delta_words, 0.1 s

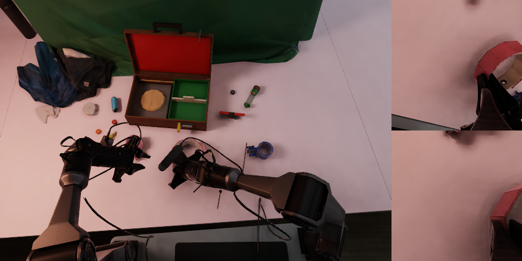R -82 860 257, -45 83 34, 62 1 79, 9. L -181 769 251, 49 85 18, 45 -43 78, 31. Camera 903, -2 91 42, 100 2 0

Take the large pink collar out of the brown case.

R down 4 near 2 ccw 1 close 6 L right 0 open 1
